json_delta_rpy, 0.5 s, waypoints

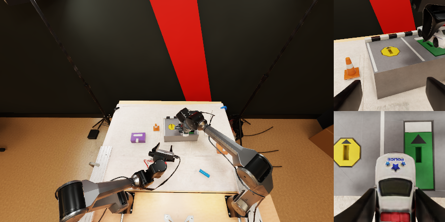R 375 -42 154, 40 4 -92, 8 -100 0, 40. L 260 81 151, 94 -22 -24, -23 -97 1, 68. Camera -68 43 876, 63 4 -77, 2 -100 -3

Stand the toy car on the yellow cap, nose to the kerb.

{"right": {"position": {"x": 37.8, "y": 54.6, "z": -4.5}, "rotation": {"roll": -0.3, "pitch": -0.7, "yaw": 3.4}, "grip": 0.00}, "left": {"position": {"x": 0.0, "y": -0.1, "z": -0.2}, "rotation": {"roll": 0.0, "pitch": 0.5, "yaw": -0.2}, "grip": 0.70}}
